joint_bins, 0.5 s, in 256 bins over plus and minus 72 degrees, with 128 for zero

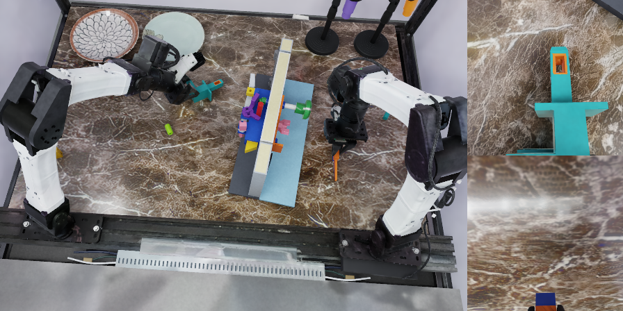R joints 22 107 70 -69 -5 19, 245 -298 48, -29 0 -96, -1 -100 0, 11. L joints -29 116 73 -9 17 20, 414 116 55, 37 -55 -75, -83 -56 0, 51. Camera -156 -26 926, 39 1 -92, 6 -100 2

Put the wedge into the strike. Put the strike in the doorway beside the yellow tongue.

131 105 128 125 121 121 0 124 105 111 119 135 138 110
